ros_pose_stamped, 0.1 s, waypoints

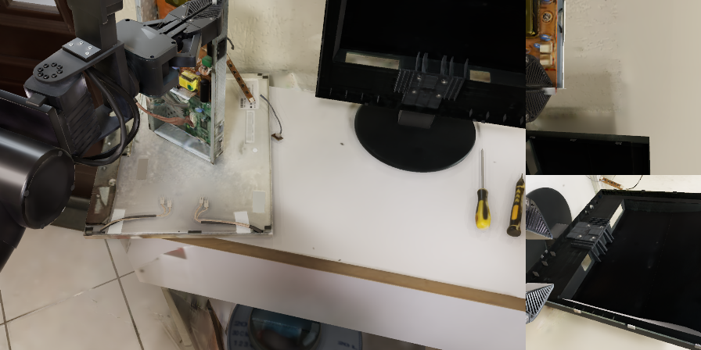R 383 -281 198, 90 37 -24, 41 -90 17, 43. L 580 211 309, 73 -67 -14, -68 -73 -1, 3. Camera 39 227 707, 56 -8 -82, -15 -99 0
right_pose: {position: {x: 0.3832, y: -0.2811, z: 0.1979}, orientation: {x: -0.756, y: -0.219, z: -0.614, w: 0.065}}
right_gripper: {position: 0.0427}
left_pose: {position: {x: 0.5797, y: 0.2107, z: 0.3093}, orientation: {x: 0.701, y: -0.278, z: 0.612, w: 0.237}}
left_gripper: {position: 0.0031}

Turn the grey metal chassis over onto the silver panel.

right_pose: {position: {x: 0.3872, y: -0.2463, z: 0.1810}, orientation: {x: -0.729, y: -0.289, z: -0.618, w: 0.059}}
right_gripper: {position: 0.0283}
left_pose: {position: {x: 0.5794, y: 0.2075, z: 0.3067}, orientation: {x: 0.687, y: -0.222, z: 0.659, w: 0.210}}
left_gripper: {position: 0.0000}
